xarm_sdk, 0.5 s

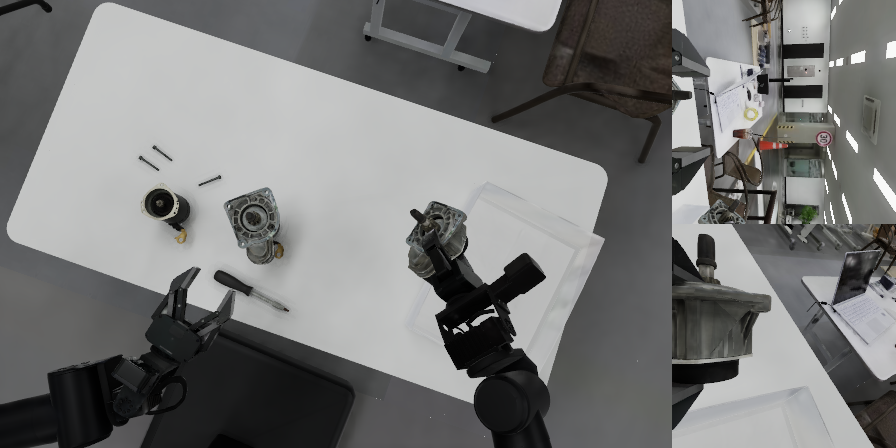R 552 -251 202, 62 36 -69, -17 -80 -57, 75. L 353 83 304, 98 -19 1, -19 -98 0, 61. Camera 430 -98 1156, 9 4 -99, 36 -93 0
right.set_servo_cartesian([552.3, -251.4, 202.2, -140.4, -26.1, -31.9])
right.set_gripper_position(595)
left.set_servo_cartesian([352.6, 83.3, 304.0, 18.1, -89.6, 151.0])
left.set_gripper_position(483)

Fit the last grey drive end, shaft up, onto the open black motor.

right.set_servo_cartesian([530.8, -184.9, 249.8, -118.7, -18.2, -33.6])
right.set_gripper_position(271)
left.set_servo_cartesian([352.6, 83.6, 304.0, 11.9, -89.6, 157.1])
left.set_gripper_position(473)
